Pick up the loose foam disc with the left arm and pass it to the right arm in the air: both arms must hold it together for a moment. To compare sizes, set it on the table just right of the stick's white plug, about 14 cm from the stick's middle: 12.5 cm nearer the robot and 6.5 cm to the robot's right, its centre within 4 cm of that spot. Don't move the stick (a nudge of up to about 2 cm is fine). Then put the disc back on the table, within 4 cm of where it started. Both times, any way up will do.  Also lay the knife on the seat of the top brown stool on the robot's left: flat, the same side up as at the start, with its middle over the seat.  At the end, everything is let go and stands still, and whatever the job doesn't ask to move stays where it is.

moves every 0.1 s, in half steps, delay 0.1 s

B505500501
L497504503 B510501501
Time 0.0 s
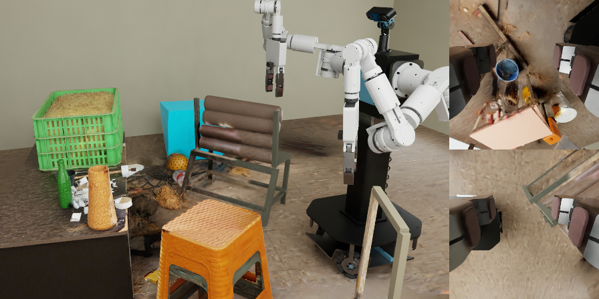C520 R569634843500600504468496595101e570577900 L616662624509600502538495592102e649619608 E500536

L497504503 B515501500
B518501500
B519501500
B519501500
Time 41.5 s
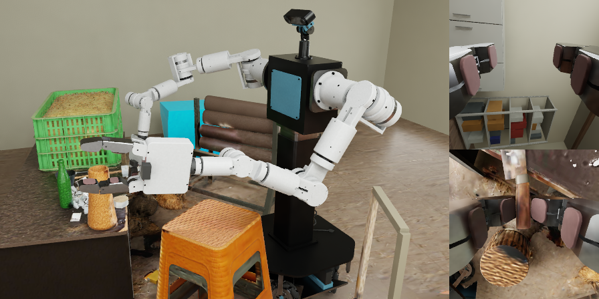C520 R393735739484598490442499581021e450608819 L409608514407486467514401501101e574662588 E500536

R500478500
R500470500
R498466499
R499472497
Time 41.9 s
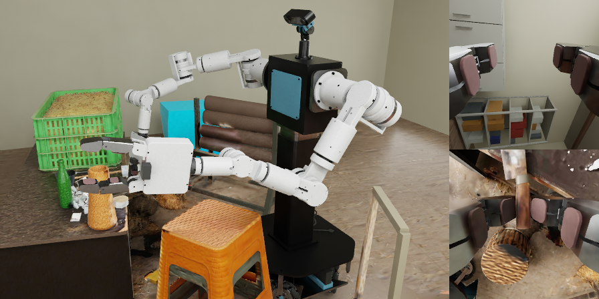C520 R394731738484598490441499581021e450606819 L409608514407486467514401501101e574662588 E500536

R498478499
R500488500
R500496500
hold
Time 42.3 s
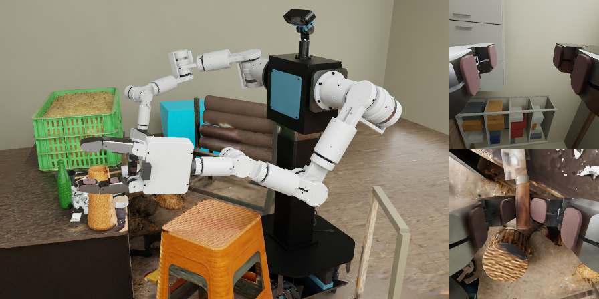C520 R394727738484598490441499581021e450605820 L409608514407486467514401501101e574662588 E500536

hold
hold
hold
hold
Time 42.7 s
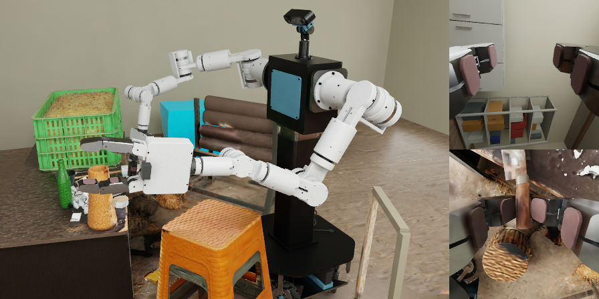C520 R394727738484598490441499581021e450604820 L409608514407486467514401501101e574662588 E500536

hold
hold
hold
hold
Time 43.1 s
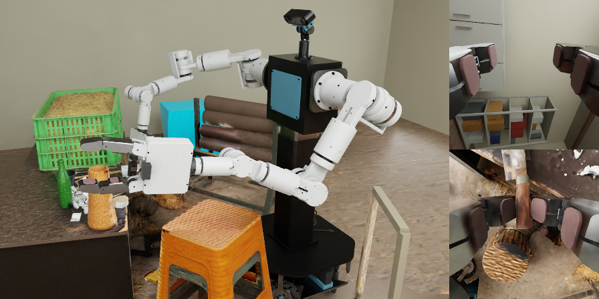C520 R394727738484598490441499581021e450604820 L409608514407486467514401501101e574662588 E500536

hold
hold
hold
hold
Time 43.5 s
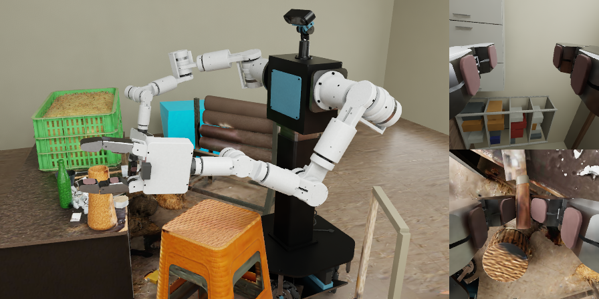C520 R394727738484598490441499581021e450604820 L409608514407486467514401501101e574662588 E500536

hold
hold
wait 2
R500490500
R500480500
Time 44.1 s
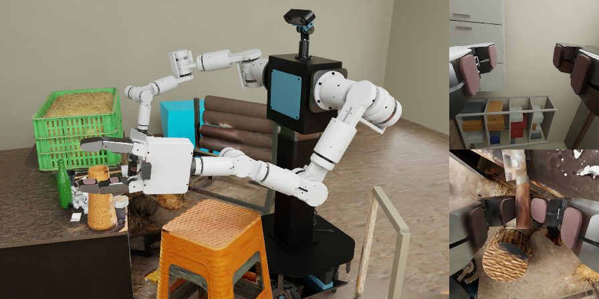C520 R394727738484598490441499581021e450604820 L409608514407486467514401501101e574662588 E500536

R498474499
R498472499
R498474499
R498480499
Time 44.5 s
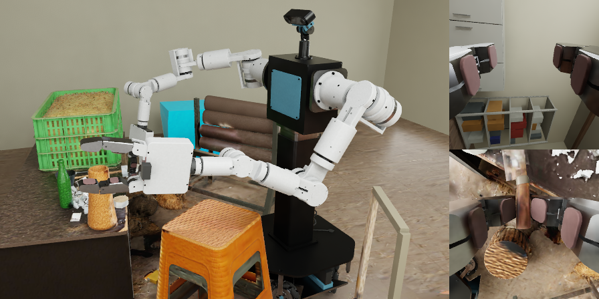C520 R394722738484598490441499581021e450602820 L409608514407486467514401501101e574662588 E500536

R498490499
hold
hold
hold
